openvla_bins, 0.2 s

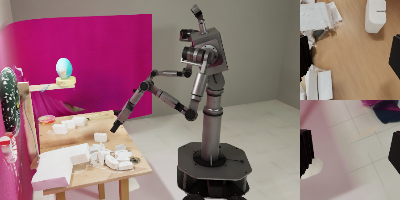R -148 1 2634, -60 75 29, 5 -32 95, 72. L -196 150 1708, -57 75 33, 9 -34 94, 72. Base. Camera 843, 0 -94 -34

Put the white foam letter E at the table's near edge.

128 128 128 128 128 128 255 128 128 128 128 128 128 255 136 128 126
